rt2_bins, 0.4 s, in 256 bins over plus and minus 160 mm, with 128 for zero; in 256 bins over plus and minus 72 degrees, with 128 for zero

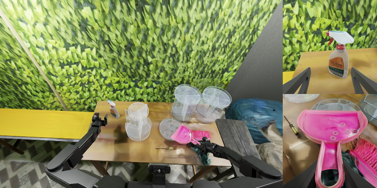R 401 -356 88, 54 65 -54, 77 -64 0, 37. L 568 420 212, 98 -9 -18, -10 -100 0, 68. Camera -68 61 1170, 68 3 -73, 4 -100 -1

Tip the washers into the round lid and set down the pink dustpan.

0 135 135 142 117 137 127 255 128 128 128 128 128 128 79
